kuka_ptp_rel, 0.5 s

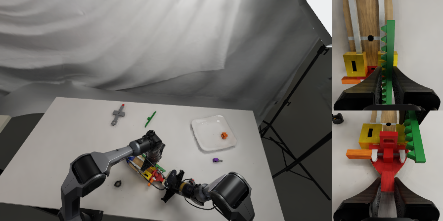R joints 44 107 -21 -18 -42 2, 213 -25 22, 38 67 -64, 87 -49 1, 18. L joints -44 115 -84 2 65 -105, 279 35 79, 2 3 -100, 86 -51 0, 16. Camera -70 -37 919, 64 3 -77, 9 -100 3

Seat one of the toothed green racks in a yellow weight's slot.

R: PTP_REL {A1 0.00, A2 0.02, A3 0.01, A4 0.00, A5 -0.05, A6 0.06}
R: GRIP(3.7)
L: PTP_REL {A1 -0.21, A2 -0.52, A3 0.80, A4 0.00, A5 -0.27, A6 -0.27}
L: GRIP(0.0)
